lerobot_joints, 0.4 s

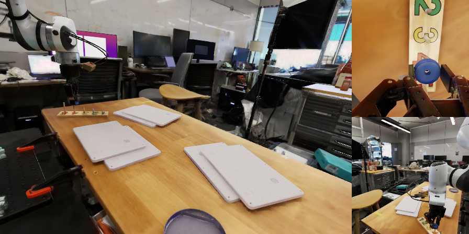R joints 35 21 11 -133 -12 153 -94, 356 371 71, 1 -2 -100, -49 -87 1, 38. Camera 107 -541 333, 67 66 -34, 72 -69 8
{"j1.pos": 34.6, "j2.pos": 20.7, "j3.pos": 10.7, "j4.pos": -133.4, "j5.pos": -12.3, "j6.pos": 153.2, "j7.pos": -94.4, "grip.pos": 45}

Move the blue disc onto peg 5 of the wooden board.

{"j1.pos": 32.3, "j2.pos": 16.9, "j3.pos": 13.3, "j4.pos": -134.7, "j5.pos": -8.6, "j6.pos": 150.7, "j7.pos": -97.3, "grip.pos": 0}
